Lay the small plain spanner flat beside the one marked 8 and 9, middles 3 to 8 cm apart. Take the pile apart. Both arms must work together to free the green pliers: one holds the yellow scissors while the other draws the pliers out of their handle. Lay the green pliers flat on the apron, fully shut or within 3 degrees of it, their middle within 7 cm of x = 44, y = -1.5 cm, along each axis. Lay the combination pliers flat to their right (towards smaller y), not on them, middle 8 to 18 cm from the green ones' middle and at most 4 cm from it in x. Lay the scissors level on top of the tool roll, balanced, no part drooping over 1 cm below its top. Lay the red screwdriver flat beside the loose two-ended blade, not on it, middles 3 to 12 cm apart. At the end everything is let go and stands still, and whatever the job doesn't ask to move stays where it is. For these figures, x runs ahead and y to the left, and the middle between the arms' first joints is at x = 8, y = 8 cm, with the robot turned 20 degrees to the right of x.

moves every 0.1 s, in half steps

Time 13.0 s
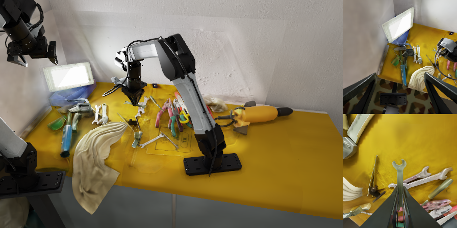C538 R459658471492600500547503588010 L386594445495588547599499513098

R509434453513462515491
R509436451514458518491
R511440453514464518491
R509436451514460520491
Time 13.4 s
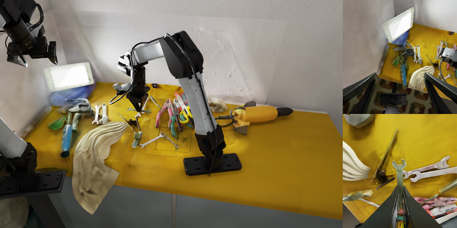C538 R464657461492600497531505595010 L386594445495588547599499513098

R508438450515458522491
R506442456514462520491
R510444449512460519491
R511446445512458519491
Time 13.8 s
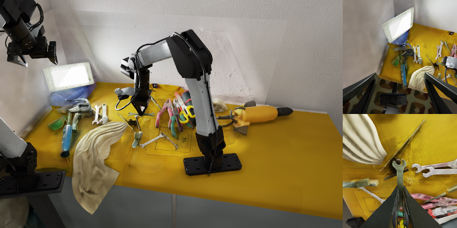C538 R468656451490599496513505599010 L386594445495588547599499513098

R512452449510464517491
R511452445510460517491
R511454443510458519491
R512458449510464517491
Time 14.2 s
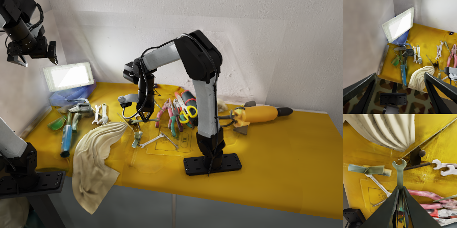C538 R473656440490599493495506600010 L386594445495588547599499513098

R513456445510462517491
R514458442510458517491
R513462445508464516491
R516466442507460516491
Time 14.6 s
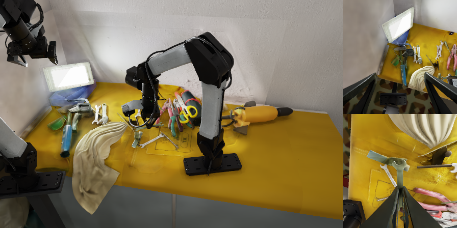C538 R477655430490599492476505597010 L386594445495588547599499513098

R519470439507458516491
R514474450505464515491
R509488451505468515491
R507502454505472515491
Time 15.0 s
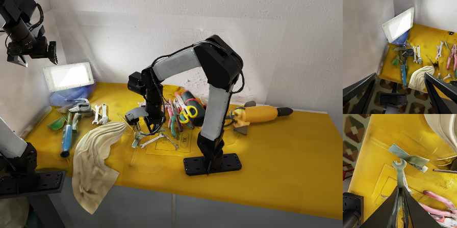C538 R481657421491599490460506592010 L386594445495588547599499513098

R508512450505474514491
R498510465507478516491
R484506482508484520491
R479502493508488520491
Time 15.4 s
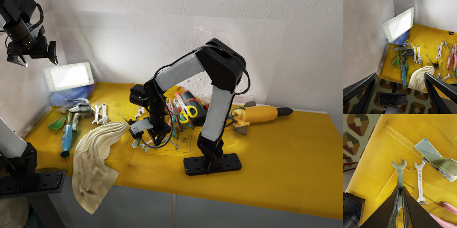C538 R485663414493599488451507587010 L386594445495588547599499513098

R479500495506490520491
R478492499506492520491
R479492501506494518491
R479492501505494515491
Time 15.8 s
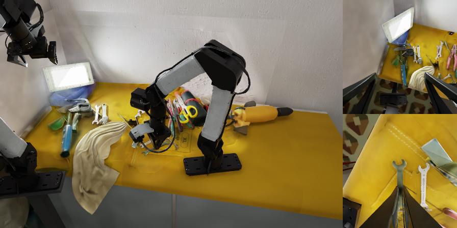C538 R484666413491599489449506586010 L386594445495588547599499513098

R481494502505496515491
R481496502503496513491
R485500501503496513491
R483494502503496513491
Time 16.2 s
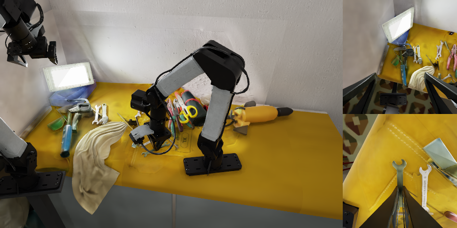C538 R484668413491599489449505586010 L386594445495588547599499513098

R485492501503496513491
R485490501502496511491
R485490501502496511491
R485490501502496511491
R485490501502496511491
R485490501502498511491
R485490501502498511491
R485490501502498511491
R487490501502498511491
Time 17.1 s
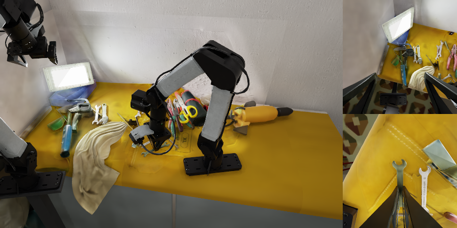C538 R484668413490599489448504585010 L386594445495588547599499513098

R489490502502498509491
R492490500502498509491
R492492500501498506491
R491492502
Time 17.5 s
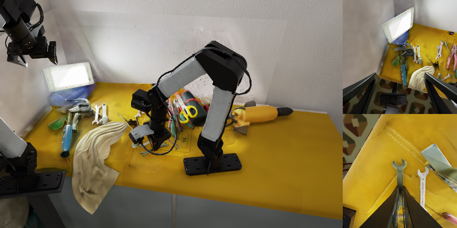C538 R482668413486598490447501585010 L386594445495588547599499513098

R496494501
R501494502
R501494502
R503496503
